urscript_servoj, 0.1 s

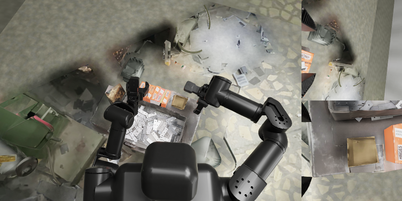R joints -80 -46 90 -103 -49 75 29, 455 -212 112, 5 9 -99, 90 -43 0, 91. L joints -14 8 -14 -116 26 65 25, 572 128 161, 82 -8 -56, -10 -100 0, 76. Camera 17 45 1310, 36 1 -93, 1 -100 -1
servoj([-1.4034, -0.8046, 1.5768, -1.7975, -0.8607, 1.3012, 0.5133]) # right
rq_move(10) # right
servoj([-0.2364, 0.1321, -0.2364, -2.0161, 0.4599, 1.1349, 0.4359]) # left
rq_move(50) # left

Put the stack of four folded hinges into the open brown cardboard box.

servoj([-1.4304, -0.9325, 1.6104, -1.8813, -0.9235, 1.2058, 0.4680]) # right
rq_move(11) # right
servoj([-0.2948, 0.0533, -0.2380, -1.9575, 0.4655, 1.2303, 0.4922]) # left
rq_move(73) # left
